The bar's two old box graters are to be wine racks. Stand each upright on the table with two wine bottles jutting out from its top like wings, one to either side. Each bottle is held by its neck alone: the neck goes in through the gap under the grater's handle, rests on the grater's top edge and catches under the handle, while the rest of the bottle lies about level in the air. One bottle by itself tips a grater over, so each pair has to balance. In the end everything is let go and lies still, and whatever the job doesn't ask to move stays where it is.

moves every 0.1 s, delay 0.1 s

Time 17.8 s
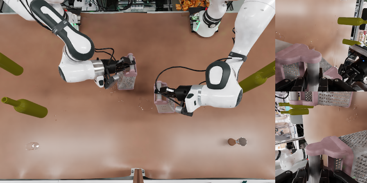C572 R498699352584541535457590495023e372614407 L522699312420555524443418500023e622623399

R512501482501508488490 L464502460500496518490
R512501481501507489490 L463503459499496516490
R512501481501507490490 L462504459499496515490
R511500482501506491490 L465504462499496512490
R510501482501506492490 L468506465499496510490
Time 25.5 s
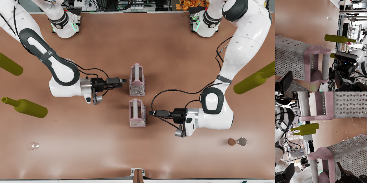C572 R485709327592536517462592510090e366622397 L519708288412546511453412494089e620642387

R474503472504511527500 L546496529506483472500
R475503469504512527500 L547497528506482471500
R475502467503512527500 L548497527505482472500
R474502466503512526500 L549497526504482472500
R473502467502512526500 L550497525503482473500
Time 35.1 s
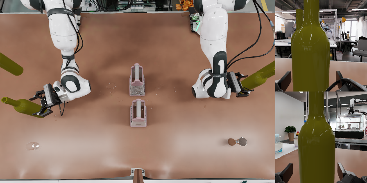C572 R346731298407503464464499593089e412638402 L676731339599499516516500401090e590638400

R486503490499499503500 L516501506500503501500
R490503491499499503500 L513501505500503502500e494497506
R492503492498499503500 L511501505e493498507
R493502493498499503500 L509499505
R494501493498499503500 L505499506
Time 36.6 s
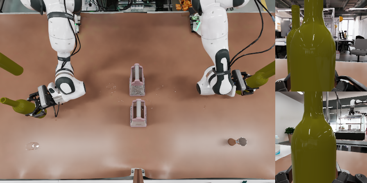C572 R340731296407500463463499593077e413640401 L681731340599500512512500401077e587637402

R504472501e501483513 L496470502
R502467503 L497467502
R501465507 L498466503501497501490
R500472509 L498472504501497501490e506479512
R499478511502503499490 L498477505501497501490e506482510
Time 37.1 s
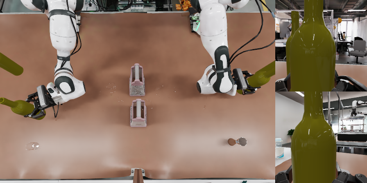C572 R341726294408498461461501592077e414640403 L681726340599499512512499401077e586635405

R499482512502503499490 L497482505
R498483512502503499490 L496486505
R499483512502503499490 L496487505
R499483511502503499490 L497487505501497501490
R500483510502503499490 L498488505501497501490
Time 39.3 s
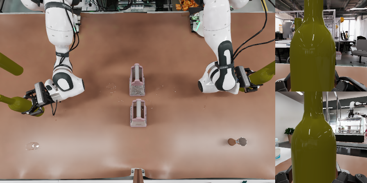C572 R341721297407500463463499593077e413634405 L680721341599500514514501401077e587631407

R499499498 L500500498
hold
hold
hold
hold
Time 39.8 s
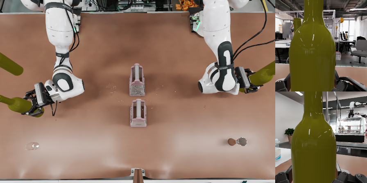C572 R341721297407500464464499593077e413635405 L680721341599500514514501401077e587631407

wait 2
R507499499502498502490 L491496498502501499490
R514497498504497504490 L483491496505502498490
R524494497507496506490 L470484493509504496490
R532490495510494509490 L460478490514505494490
R529490495509495509490 L463478491513505495490
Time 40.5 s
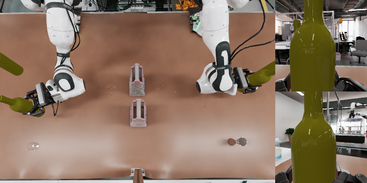C572 R345720296408499462462495592077e414635406 L675720339599497512512506401077e586632408

R530488494510494510490 L461476490514505494490
R531488494511493511490 L461475489515506494490
R533487493512493512490 L460473488517506493490
R526489494510494510490 L470478490513505495490
R527488493510493511490 L468476488514506494490
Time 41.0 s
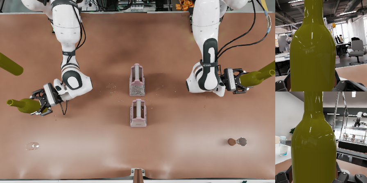C572 R356718295410494457458482589077e417635409 L660714336599490506508520402077e581632412

R529487492511492512490 L466475487515507493490
R533486492512491514490 L461472485517508492490
R526488494510493511490 L469476488513507494490
R528488494510493511490 L467476488514508494490
R530487494511492512490 L465474487515509493490
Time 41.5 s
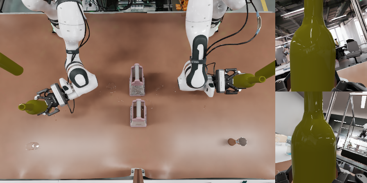C572 R365715294414490450455468583077e420635412 L648708332599483497503534406077e578632416

R532486493511492513490 L463473486516509493490
R536485493512491515490 L458472485517510493490
R538484493513490515490 L455471485518511492490
R535485494512491514490 L459472487517510493490
R535485495512491515490 L459472487518511493490
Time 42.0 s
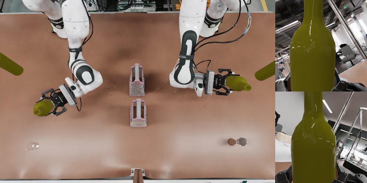C572 R377711291421485440453451574077e422635415 L634702327596476483497551414077e575632420

R535484495513490516490 L459472486518512492490
R530485496511491514490 L466475488516511493490
R531484497512491515490 L465476489517512492490
R532483498513490516490 L463476488518513491490
R525485500511492514490 L472480492516511493490
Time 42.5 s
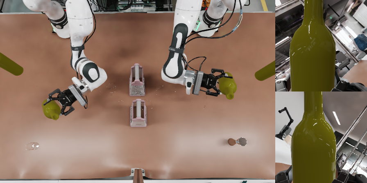C572 R389708288431479430456435562077e424635418 L619696320590471466493566425077e573629425

R527483501512491515490 L470481492517512492490
R529482501513490517490e490477513 L468482490519514491490
R532481501515489519490e488474515 L464483487521517489490
R532481503516489519490 L462485486522519488490
R532482504516489519490 L463487487522519488490
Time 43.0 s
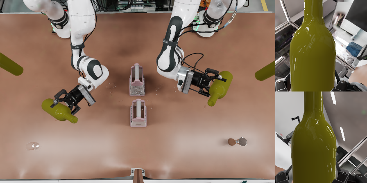C572 R402703285445475421466420549077e425633421 L605690314579468447492580440077e574626429

R533484505517488519490 L465489488522519487490
R531485504517488520490 L468490488521518487490
R530486504517488520490 L470491488521518486490e533467512
R528486504517489520490 L472492488521518486490e535467511
R527487505517489520490 L473493489520518485490
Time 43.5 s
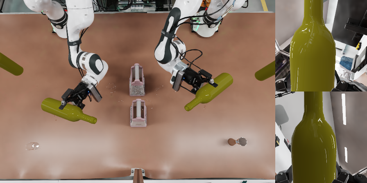C572 R415697283463475411483407533077e422628425 L592687306558469425498591460077e579619432

R527487505516489521490 L474495489520518485490
R526487506516489521490 L476496490520517485490
R526488506516490521490 L477497490520517484490
R525489506516490521490 L476497491519517484490
R525488506516490522490 L476497492519517483490
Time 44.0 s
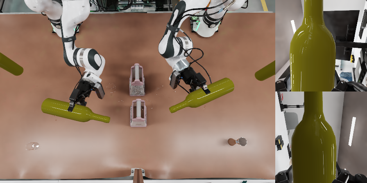C572 R427693281480481404506402518077e419623428 L582687299535476409510597478077e586613434

R525488507515490522490 L476497493518517483490
R525489507515490521490 L477498494518517482490
R527490507514490520490e470474507 L477498494517516482490
R531492507513491518490e476479505 L475500496516514483490
R534494505511492516490 L473501497514513485490
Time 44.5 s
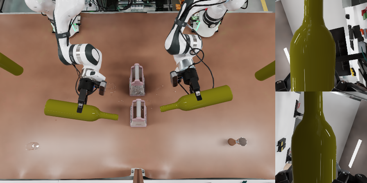C572 R437690280494492401530405506077e415618430 L573688293513489401529595493077e593609434

R538498504509493512490 L466502498512511488490
R540501503507494510490 L462502497509510490490
R532502503505495507490 L469500498506507493490
R527506502504497504490 L470502499504505495490
R522508501504498503490 L472505500503504496490
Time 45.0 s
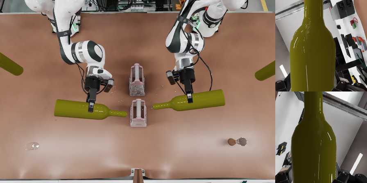C572 R448689281500497400540408503077e414617431 L564689292504498400538593499077e595608434

R520511500503499502490 L473508500503503497490e493505496
R517510499503499502490 L477508499502502497490
R515509499503500502490 L481508498502501498490
R513508498503500502490 L485507497
R512507499503500502490 L487506498
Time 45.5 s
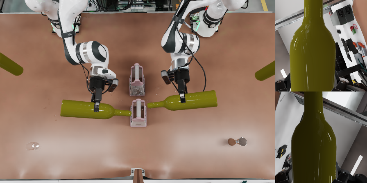C572 R453692282500498400540408502077e416619430 L557692292501498400539592499077e593609434

R512507499503500502490 L487505498
R509506499503500502490 L489503499
R509507499503499501490 L489503499
R509507499 L490504499
R508506499 L491503499
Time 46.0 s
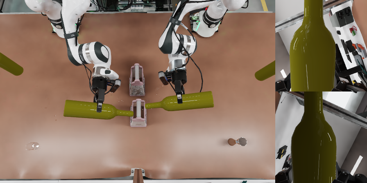C572 R455693282500498400541409502077e418620430 L554694292500498400539592499077e590611433

R506505498 L493502499
R505504498 L495501499
R504504498 L496500499
R504504499 L496499499
R504504499 L496499499
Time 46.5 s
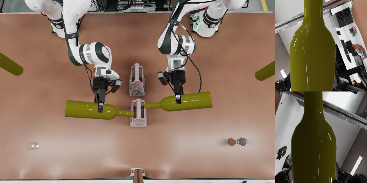C572 R456694282501498400541409502077e418621430 L553694292501498400539592499077e589612433

R503503499 L497500500
R502501499
hold
hold
hold
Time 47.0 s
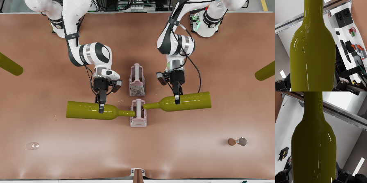C572 R457694281501500400541409500077e418621429 L552694292501499400540592500077e589612433

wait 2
R500502502 L499500501
R501503502500501501490 L497502501
R502506503 L495504501500501499490
R503508504 L493507501
R504509503499501501490 L492509500
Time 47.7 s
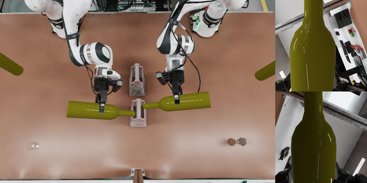C572 R458696282500501400542409499077e418621429 L551695292500500400540592500077e589612433

R504509503 L491510499
R505508502 L492511498500501499490
R505506501497501501490 L492511497
R506506500 L492511496
R507508500 L492510496
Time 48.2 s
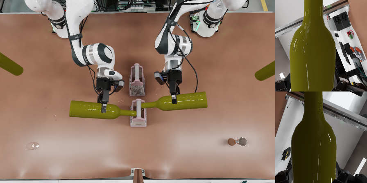C572 R459698282499501400541409498077e420623429 L549697293500501400541591500077e587613432

R511510500 L489512497
R514512501 L486514498
R515512500498500501490 L484516498
R514513499 L483516497
R512513499498500498490 L485517497499500502490
